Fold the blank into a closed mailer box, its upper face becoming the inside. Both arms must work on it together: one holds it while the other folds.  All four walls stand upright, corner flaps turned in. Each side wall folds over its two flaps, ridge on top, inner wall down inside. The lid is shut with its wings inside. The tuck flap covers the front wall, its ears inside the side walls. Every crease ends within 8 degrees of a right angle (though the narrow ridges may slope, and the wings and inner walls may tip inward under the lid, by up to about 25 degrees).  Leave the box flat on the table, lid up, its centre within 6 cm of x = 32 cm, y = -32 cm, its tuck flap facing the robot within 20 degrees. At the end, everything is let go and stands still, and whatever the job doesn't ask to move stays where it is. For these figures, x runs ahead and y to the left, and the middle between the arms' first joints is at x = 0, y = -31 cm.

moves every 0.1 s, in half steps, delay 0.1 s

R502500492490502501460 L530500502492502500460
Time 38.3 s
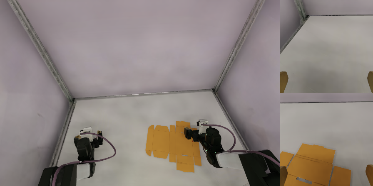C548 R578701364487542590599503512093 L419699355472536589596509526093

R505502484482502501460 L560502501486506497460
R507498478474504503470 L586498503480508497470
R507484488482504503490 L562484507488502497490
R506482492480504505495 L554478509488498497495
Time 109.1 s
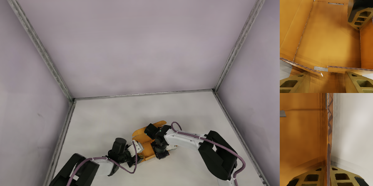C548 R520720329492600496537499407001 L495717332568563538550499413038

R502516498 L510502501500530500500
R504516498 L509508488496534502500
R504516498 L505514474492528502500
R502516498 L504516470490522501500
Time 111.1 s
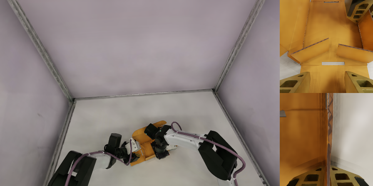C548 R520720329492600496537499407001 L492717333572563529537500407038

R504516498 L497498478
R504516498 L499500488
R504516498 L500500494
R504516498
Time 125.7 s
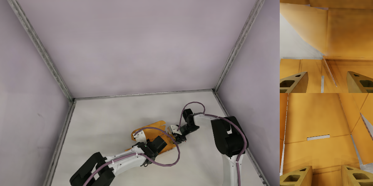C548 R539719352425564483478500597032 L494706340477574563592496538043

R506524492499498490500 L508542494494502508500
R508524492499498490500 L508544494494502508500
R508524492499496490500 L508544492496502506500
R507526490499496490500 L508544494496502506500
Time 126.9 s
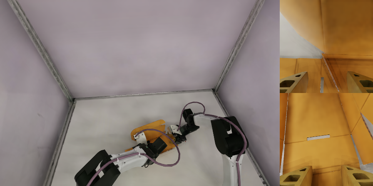C548 R539719352425564483478500597032 L494711340476575562592498538043

R506524492499498490500 L505526490496502504500
R508524492499496490500 L505524488492502502500
R508526492499496490500 L505514490
R508526492499496490500 L504502496
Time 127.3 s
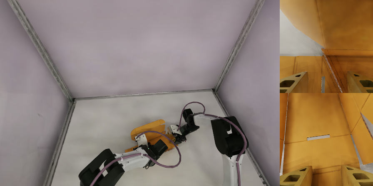C548 R539719352425564483478500597032 L494715339474574562593501538043

R508524492499498490500 L504498498
R509524490499498490500
R508524492499498490500 L502496500
R508526492499496490500 L502496500
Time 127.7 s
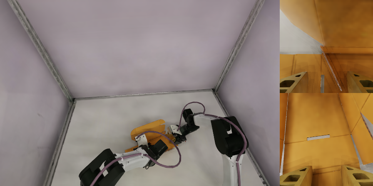C548 R539719352425564483478500597032 L495715338475575561593501537043

R507526490499496490500 L502494502
R506524492499496490500 L502494502
R508524492499498490500 L502494502
R509524490499498490500 L502494502
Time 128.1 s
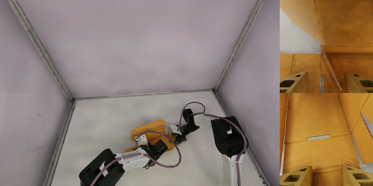C548 R539719352425564483478500597032 L495715338475576560593501538043

R508526492499496490500 L502494502
R508524492499496490500 L498494502
R508524492499496490500 L494494500
R508524492499498490500 L490494497
R508524492499498490500 L486494495
R508524492499498490500 L484494495
R509526490499496490500 L482494495
R508524492499496490500 L482490497
R506524492499496490500 L482488497
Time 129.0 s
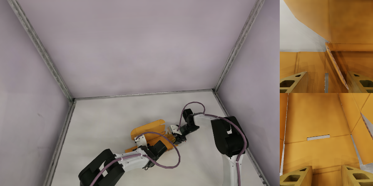C548 R539719352425564483478500597032 L494716337474576560593502538043

R508524492499498490500 L484488499
R508524492499498490500 L486488499
R508524492499496490500 L484490499
R509526490499496490500 L484490499
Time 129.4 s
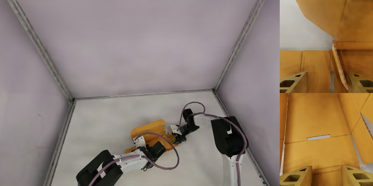C548 R539719352425564483478500597032 L492716336474576559593502538043

R508526492499496490500 L486490501
R508524492499498490500 L488490503
R508524492499498490500 L488490505
R506524492499498490500 L488490505
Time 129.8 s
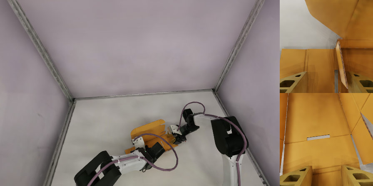C548 R539719352425564483478500597032 L491716335474576560593502538043

R509526490499496490500 L488490505
R508526492499496490500 L488490505
R508526492499496490500 L488490505
R508524492499498490500 L488490505
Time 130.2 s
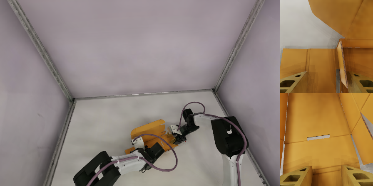C548 R539719352425564483478500597032 L490716335475576560593502537043

R507524490499498490500 L488490507
R508524492499498490500 L490490507
R508526492499496490500 L490490507
R508524492499496490500 L494490506
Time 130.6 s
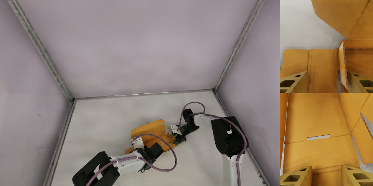C548 R539719352425564483478500597032 L489716335475576560593501538043

R509524490499496490500 L498494504
R508524492499498490500
R508524492499498490500
R509526490499496490500
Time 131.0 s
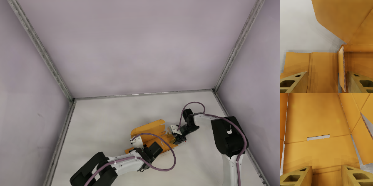C548 R539719352425564483478500597032 L489714335476576561593500537043

R509526490499496490500
R508524492499496490500
R508524492499498490500
R508524492499498490500
R508526492499498490500
R508526492499496490500 L502500500
R508524492499496490500 L504498500
R509526490499496490500 L506498500
R508524492499498490500 L508496500
R508526492499498490500 L510486503
R508526492499498490500 L512476503
R508524492499496490500 L514464505
R508524492499496490500 L514456505
R508526492499496490500 L518446497500500500489
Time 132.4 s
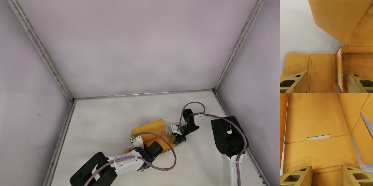C548 R539719352425564483478500597032 L490713336476576561593500537043

R509526490499498490500 L525438489496500498489
R508524492499498490500 L532450470494500498493
R508526492499498490500 L539468450492500498500
R508526492499496490500 L542486432490500499500
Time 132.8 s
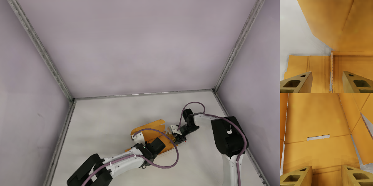C548 R539719352425564483478500597032 L493706336477576561593499537033

R508524492499496490500 L540494428490498499500
R508524492499496490500 L538496432490496497500
R508524492499498490500 L536498434490496497500
R508526492499498490500 L536508436490494499500
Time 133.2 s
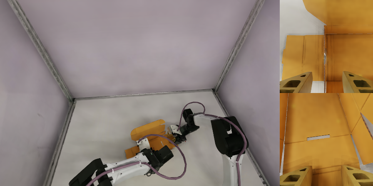C548 R539719352425564483478500597032 L499704326479578558594498535033

R508524492499498490500 L539516440488494501500
R508526492499496490500 L538534456488496503500
R509526490499496490500 L532548472488496505500
R509524490499496490500 L521550481490496505500
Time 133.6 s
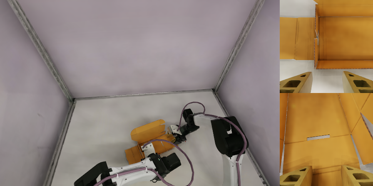C548 R539719352425564483478500597032 L506705319482581556593497535033

R508526492499498490500 L515534487494496506500
R508526492499498490500 L515518489
R508524492499496490500 L516520495
R509526490499496490500 L514528497
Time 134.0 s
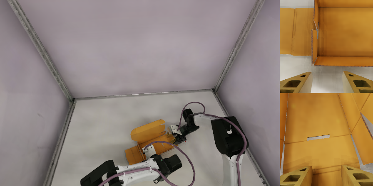C548 R539719352425564483478500597032 L506709318480582553593499537033

R508524492499496490500 L512530497
R508526492499498490500 L512532499
R508524492499498490500 L510532499
R508526492499498490500 L506536498
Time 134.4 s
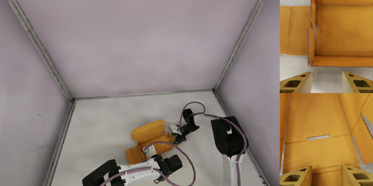C548 R539719352425564483478500597032 L507711319480582553593498537033

R508526492499496490500 L504536498
R508524492499496490500 L498532500496500506500
R509524490499496490500 L494530502496500506500
R508524492499498490500 L494528498496502508500
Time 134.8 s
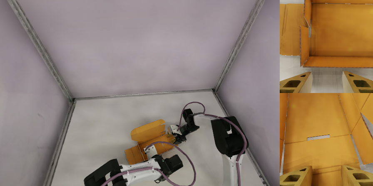C548 R539719352425564483478500597032 L509712319482582554593496537033

R508524492499498490500 L492528498496502508500
R508526492499498490500 L492526496495502510500
R509526490499496490500 L490526495495500510500
R508526492499496490500 L490524495495500510500
